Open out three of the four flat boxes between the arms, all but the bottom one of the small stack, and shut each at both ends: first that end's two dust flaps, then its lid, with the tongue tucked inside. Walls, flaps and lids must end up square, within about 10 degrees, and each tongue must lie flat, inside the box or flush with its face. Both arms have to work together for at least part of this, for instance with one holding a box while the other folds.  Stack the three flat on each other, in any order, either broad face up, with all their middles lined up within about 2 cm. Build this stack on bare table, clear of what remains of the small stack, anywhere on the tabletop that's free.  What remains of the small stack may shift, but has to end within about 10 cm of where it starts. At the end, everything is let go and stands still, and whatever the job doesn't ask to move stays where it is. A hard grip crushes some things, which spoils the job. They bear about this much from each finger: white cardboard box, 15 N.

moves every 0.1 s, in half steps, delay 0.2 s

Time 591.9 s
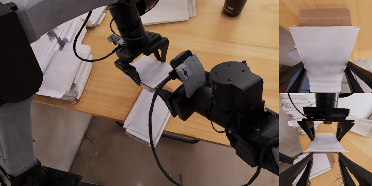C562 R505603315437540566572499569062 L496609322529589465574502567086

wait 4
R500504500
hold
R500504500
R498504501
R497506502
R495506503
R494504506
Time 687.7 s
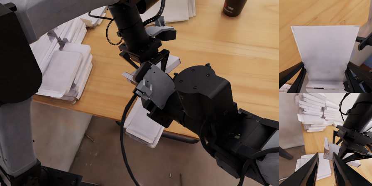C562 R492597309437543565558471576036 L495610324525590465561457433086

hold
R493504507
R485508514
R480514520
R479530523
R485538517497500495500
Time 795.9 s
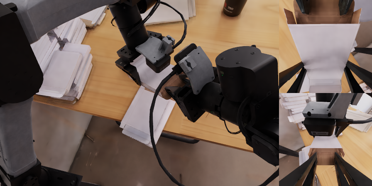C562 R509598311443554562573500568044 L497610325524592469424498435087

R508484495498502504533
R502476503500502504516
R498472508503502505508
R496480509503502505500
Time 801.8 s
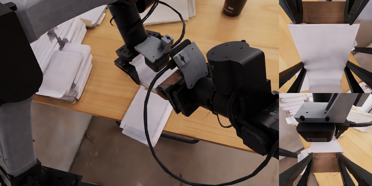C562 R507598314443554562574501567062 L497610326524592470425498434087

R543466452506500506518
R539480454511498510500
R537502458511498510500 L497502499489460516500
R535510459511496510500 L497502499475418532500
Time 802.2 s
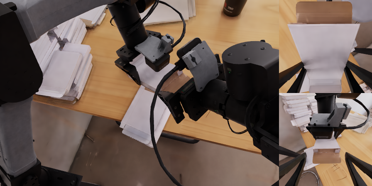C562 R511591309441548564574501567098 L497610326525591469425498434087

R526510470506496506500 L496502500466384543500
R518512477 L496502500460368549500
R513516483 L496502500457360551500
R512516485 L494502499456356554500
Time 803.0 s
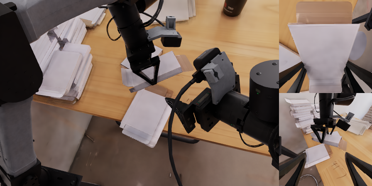C562 R514591305438543566573501568098 L495610325525590465533458416087

R502504496 L496502500454352555500
L497502499454352555500
R494510509 L497502499454352555500
R487520517501502502500 L496502500454352555500
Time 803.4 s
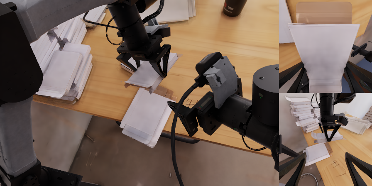C562 R515592304438543565573501569098 L495610323527589463587461470087

R481534522 L496502500454352555500
R481550522494502499500 L496502500454352555500
R488542515493502497500 L496502500467392542500
R489536512494502499500 L494502502479432527500
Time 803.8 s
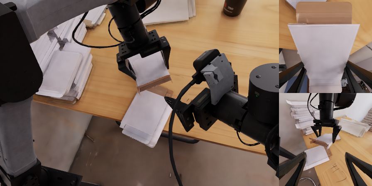C562 R513593307437539567573500569098 L496609322530588464590486542087

R487532513 L494502502491466515500
R485536514 L494504502496482509500
R488534507493502497500 L495504503500490507500
R490528506 L494504502500494507500
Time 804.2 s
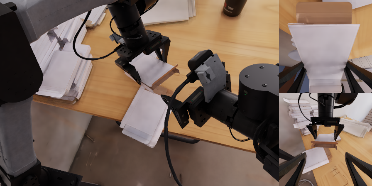C562 R512595310437538567573499569098 L496608322531588464577499564087

R487524506 L494504502502496506500
R485528507 L495504503
R484530508 L494502502
R485526510497502499500 L494502499
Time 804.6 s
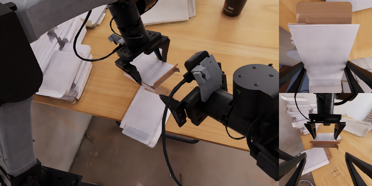C562 R511598311437538567573500569098 L496609322531588465574501567087

R487520506
R490518504
R493518500494502499500
R493518500494502499500 L502496499
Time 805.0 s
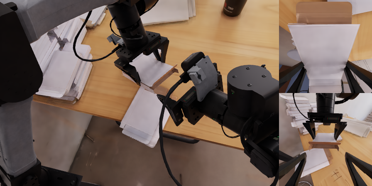C562 R509599312436537567572499569098 L496609322529589465574502567087

R493516500494502499500 L502496499
R493516500494502499500 L502496499
R496512500
R497506502 L500496500
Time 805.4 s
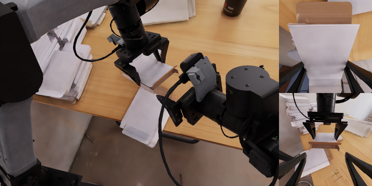C562 R509601312436539567572500569098 L496609322529589465574502567087

hold
hold
R499496503 L501496502
R499496503 L501496502
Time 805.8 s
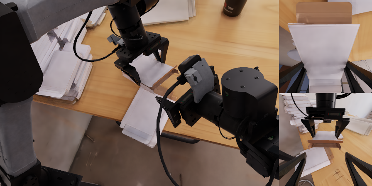C562 R509602312437540567573500569098 L496609322529589465574502567087

R499496503 L501496502
R499496503
R498496501 L501496502
R498496501
R499496503
R493500507504500502500
R488502510505500504500
R488506507
R490508506499500503500
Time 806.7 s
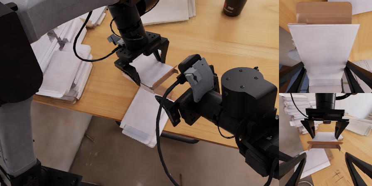C562 R508602313437538567573500568098 L496609322529589465574502567087

R489504509503500505500
R488504510503500505500
R490506506
R490504504501500502495
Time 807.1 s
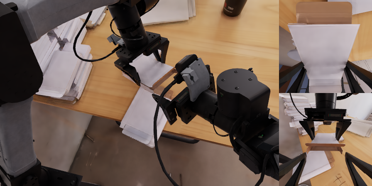C562 R506603314436536568573501569098 L496609322529589465574502567087

R490498506501500502495
R493498507
R494496506
R496492505
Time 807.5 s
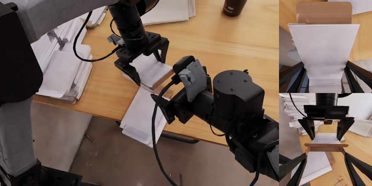C562 R505605315435536567573501569094 L496609322529589465574502567087

R496492505
R496492505
R496492505
R498494504
hold
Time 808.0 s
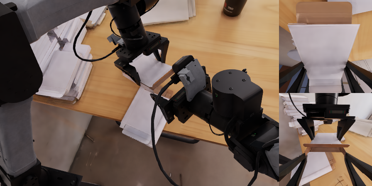C562 R505604315435535568573501569094 L496609322529589465574502567087

hold
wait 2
R500500500500500500495
R499500498500500500495
R499500498500500500494
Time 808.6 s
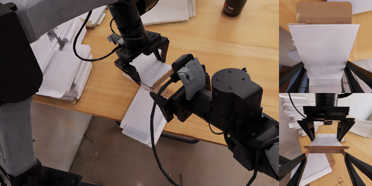C562 R505604315435535568573501569092 L496609322529589465574502567087

R499500498500500500494
R499500498500500500494
R499500498500498500494
R499500498500500500494
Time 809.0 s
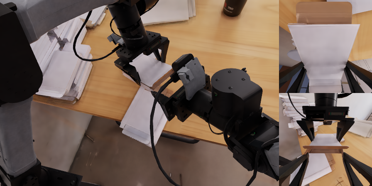C562 R505604316436535568573501568083 L496609322529589465575501567087

R500500500500500500494
R503500501500500500494
R504500502500500500494
R504500502500502500494
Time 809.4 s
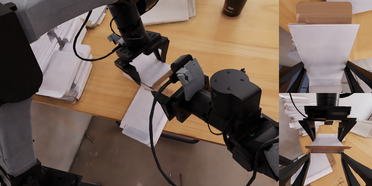C562 R504604315435535568572501569076 L496609322529589466575501567087

R504500502500502500494
R505500504500502500494
R505500504500502500494
R503500501500502500494
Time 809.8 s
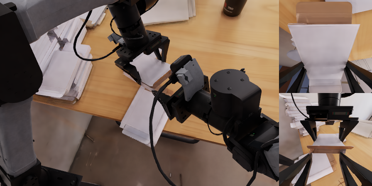C562 R504604315434535567572501570068 L496609322530589466575500567087

R504500502
R504500502
hold
hold
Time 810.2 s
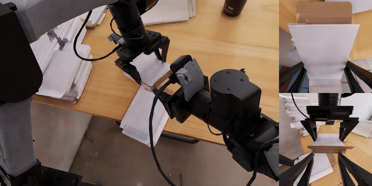C562 R504604315435535567572501569061 L496609322530589466575500567087

hold
hold
hold
hold
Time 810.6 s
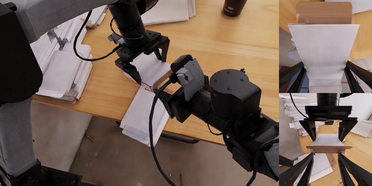C562 R504604315435535568573501569061 L496609322530589466575500567087

R497500499
R498502501
hold
R495502503
R493504504
R491506508
R488504510
R488502510
R488502510
R490500511
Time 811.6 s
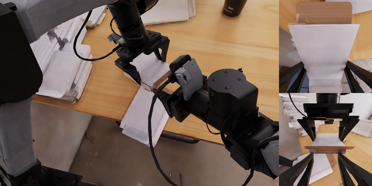C562 R503605316435535567573502569061 L496609322529590466574501567087

R492500510 L502500496
R493498507 L505498492
R493498507 L505498492
R502494499 L505498492
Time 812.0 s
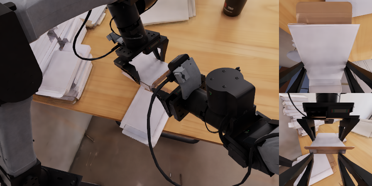C562 R503605316435535567572502569061 L495609323529590467574501567087

R509490492 L506498494
R525480472502500499495 L506498494
R541472453503500501495 L506498494
R550454445497500495494
R550448445491500489494 L497504502
R541436453493498488494 L493506507
R535440485503496493494 L492504505517542489500
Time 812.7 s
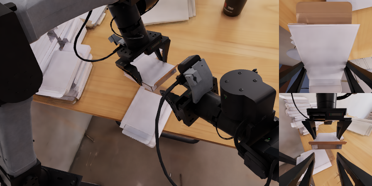C562 R509601310437540567574503568054 L497608321531588464574501567087

R533450515511496498494 L494504506529582475500
R541478531509494499494 L494504506540614463500
R546496532505490497494 L494504506544630458500
R543506539503488498494 L494504506547638454500
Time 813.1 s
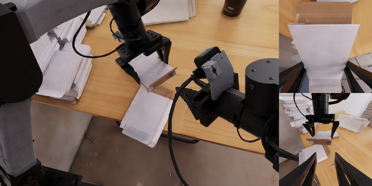C562 R517594309441544568576502565045 L496609321531588464586490550087

R537516540503484498494 L494504506548642453500
R522526543503484498494 L494504506550646452500
R511524543506482498494 L494504506547638454500
R498516527506484498494 L494504506537606465500
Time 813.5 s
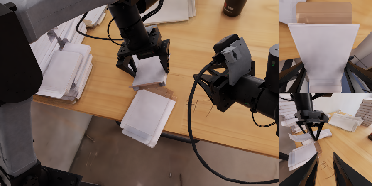C562 R527597318443544569577501564036 L495609322528588463592464484087

R490516521506486498494 L494504506525566479500
R482512521506488498500 L494504506514536491500
R483514522504490500500 L494504506510518496500
R486514519502490499500 L497502507506510498500
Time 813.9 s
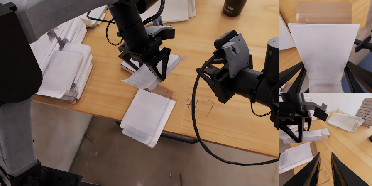C562 R528601324441544568575500566028 L495610323526589463565456438087

R487508513502490499500 L497502507504504500500
R486504511504490500500 L497502507
R485502510504492500500 L497502507
R482504509504492500500 L498502504
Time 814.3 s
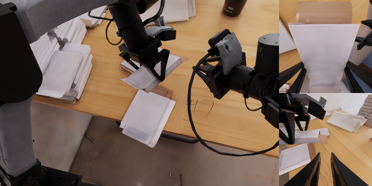C562 R527604328440544567575500567028 L495610323525590464561456434087

R482504509504492500500
R484502508503492498500
R488502503502494499500
R487498499503494498500
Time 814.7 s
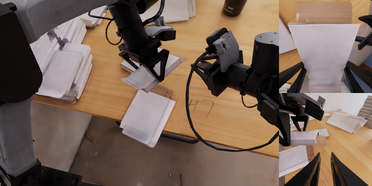C562 R526605330440543567574499567028 L495610324525590464561457433087

R488500496502494499500
R488500496502494499500
R488500496502494499500
R488500496503494498500
R491500496503494498500
R493500497
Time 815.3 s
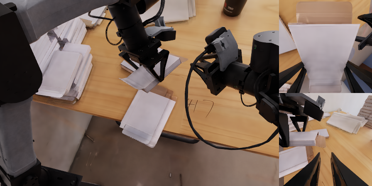C562 R526606331440543567574499567028 L495610324525590464561457433087

R496500498
R496498498
R496498498
hold
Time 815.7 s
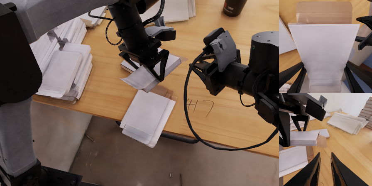C562 R525606331439543567573497568028 L495610324525590464561457433087

hold
hold
hold
R500500500475518528500
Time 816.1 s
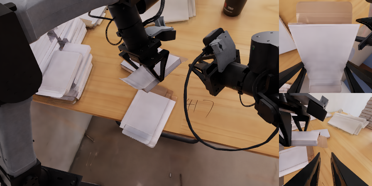C562 R525606330439543566573498569028 L495610324525590464561457433087

R500500500450534555500
R500500500429548578500
R501500502419556589500
R503500501413562595500
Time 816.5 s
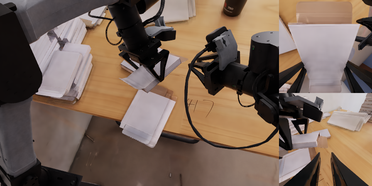C562 R525606330438543566577515562028 L495610324525590464561457433087

R504502502410564597500
R504502502408564598500
R504502502408564598500
R503502501408564598500
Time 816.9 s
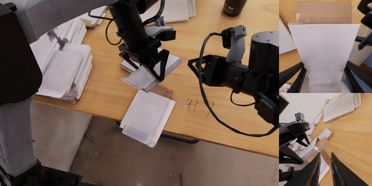C562 R525606330439542567568571517028 L495610324525590464561457433087

R503502501408564598500
R503508508436546574500
R501512516461528551500
R496518519479514527500
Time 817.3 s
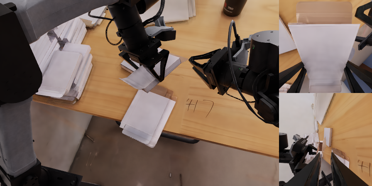C562 R525606330439542568533591474028 L495610324525590464561457433087

R495522518485508514500
R498510515491506508500
R495504515496506505500
R492504514498504504500
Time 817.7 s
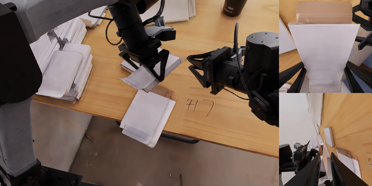C562 R523609333438540568517591462028 L495610324525590464561457433087

R491510513
R494512513496504500500
R495512515497506499500
R497508514498506501500
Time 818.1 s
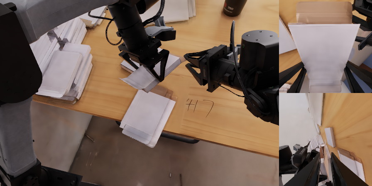C562 R521609335437539567516591461028 L495610324525590464561457433087

R501508509497506499480
R506506506497506499480
R507504507497506499493
R508506505497506499500
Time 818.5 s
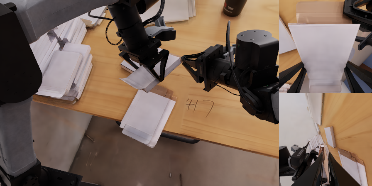C562 R519610336437539567516591462010 L495610324525590464561457433087

R508506505497506499500
R508506505497506499500
R507506503497506499500
R506506501
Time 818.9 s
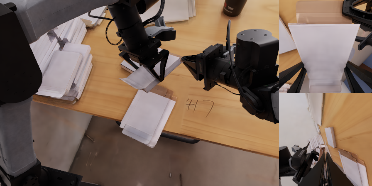C562 R520610336437539568515591461005 L495610324525590464561457433087

R503504501
hold
hold
hold
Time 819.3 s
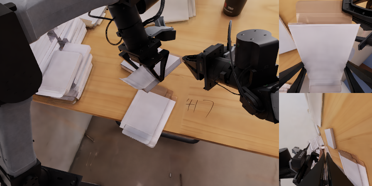C562 R520610337439540569514591460005 L495610324525590464561457433087

R499500498510492489500
R497496499521486477500
R494494499529480467500
R494490499535476461500
R493486500538474459500
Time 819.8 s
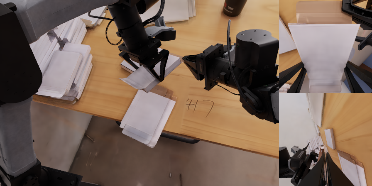C562 R521610336439540568522591466005 L495610324525590464561457433087

R494484502542474457500
R494482502544472458500
R493480500544472458500
R493480500544472458500
